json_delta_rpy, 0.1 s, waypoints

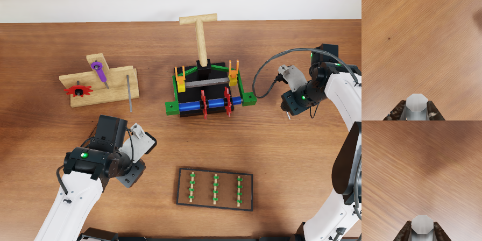R 400 -258 60, 17 21 -96, 49 -86 -10, 13. L 213 177 104, 22 -21 -95, -65 -76 1, 13. Camera 25 41 881, 37 2 -93, 0 -100 -2

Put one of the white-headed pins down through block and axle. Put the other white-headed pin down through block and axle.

{"right": {"position": {"x": -0.3, "y": 17.7, "z": 35.5}, "rotation": {"roll": 7.4, "pitch": -8.8, "yaw": 4.6}, "grip": 0.00}, "left": {"position": {"x": 15.1, "y": -19.5, "z": 30.2}, "rotation": {"roll": -7.9, "pitch": -6.2, "yaw": -1.3}, "grip": 0.00}}
